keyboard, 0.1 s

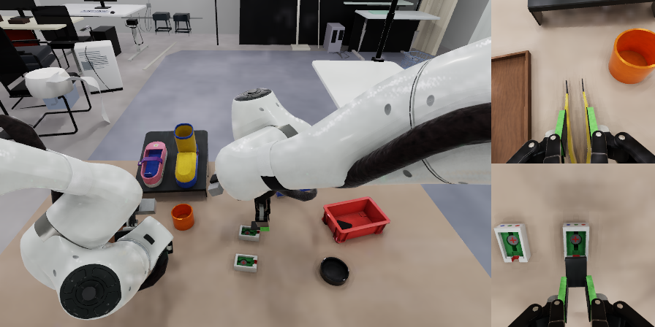R 55 538 453, 12 99 -1, 9 0 100, 25. L -235 581 412, -12 71 70, 99 0 17, 29. Camera 599, 1 61 79, 100 -1 0

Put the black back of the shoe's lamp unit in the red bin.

R> a1 x25 L> x1
